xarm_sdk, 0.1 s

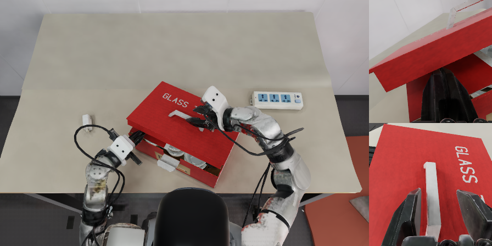R 337 10 207, 29 81 -51, 90 -42 -14, 36. L 299 146 169, 79 -60 -13, -60 -73 -32, 0. Camera -6 5 876, 43 4 -90, 6 -100 -1
right.set_servo_cartesian([336.6, 9.7, 207.5, -164.4, -58.1, 51.8])
right.set_gripper_position(374)
left.set_servo_cartesian([298.8, 145.9, 168.9, -112.1, -69.6, -106.1])
left.set_gripper_position(0)

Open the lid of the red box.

right.set_servo_cartesian([322.8, -13.6, 227.2, -175.4, -60.2, 61.6])
right.set_gripper_position(379)
left.set_servo_cartesian([307.0, 137.8, 168.1, -113.5, -69.0, -105.0])
